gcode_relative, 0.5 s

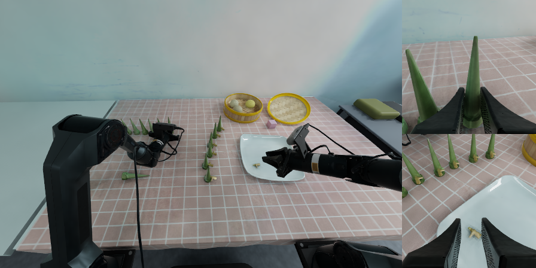R 281 -205 101, 59 54 -60, 67 -74 -1, 23. L 509 188 42, 96 -22 -20, -23 -97 -1, 18. Camera 10 49 515, 69 -3 -72, -4 -100 0

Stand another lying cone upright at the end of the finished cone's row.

T1 G91 G1 X0.0 Y0.0 Z0.0 A0.0 B0.0 C0.0 S23.5
T2 G91 G1 X-0.3 Y0.4 Z-0.5 A-0.2 B0.3 C0.0 S0.0
